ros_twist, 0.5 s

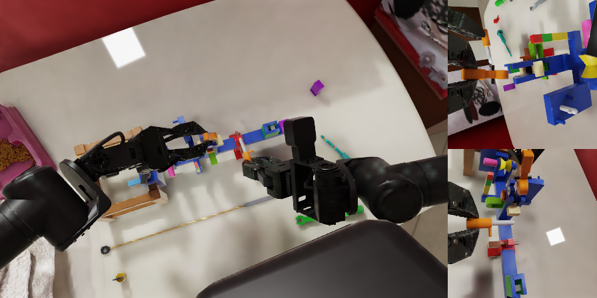R 294 -81 187, 51 29 -81, 0 -94 -34, 14. L 373 2 239, 10 -81 -57, 98 -3 21, 16. Camera 168 29 942, 23 -8 -97, -33 -94 0

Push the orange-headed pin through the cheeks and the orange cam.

right_twist: {linear: {x: 0.000, y: 0.000, z: 0.000}, angular: {x: 0.00, y: 0.00, z: 0.00}}
right_gripper: {position: 0.000}
left_twist: {linear: {x: 0.008, y: 0.000, z: -0.015}, angular: {x: 0.01, y: 0.19, z: 0.00}}
left_gripper: {position: 0.000}
